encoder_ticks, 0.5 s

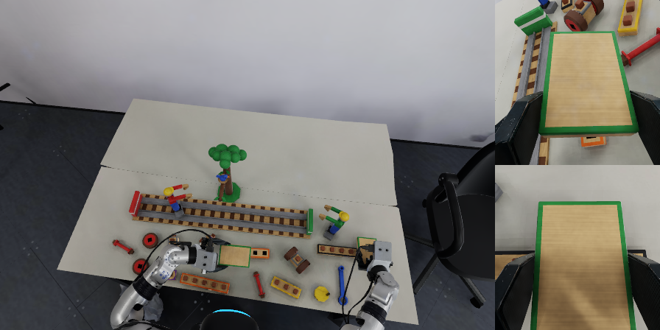R joints -36 -66 5 48 39 32 35, 334 -413 45, 73 -2 -68, -3 -100 0, 63. L joints -35 59 -20 -18 -20 9 -53, 268 51 116, 20 -85 -49, -90 3 -42, 63. Camera 49 -21 1073, 49 3 -87, 9 -100 1
1639,1302,2107,2591,2490,2407,2449,63,1646,2723,1818,1847,1816,2146,1439,63

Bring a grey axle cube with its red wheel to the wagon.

1637,1308,2106,2594,2494,2405,2447,22,1646,2723,1818,1847,1816,2146,1439,22
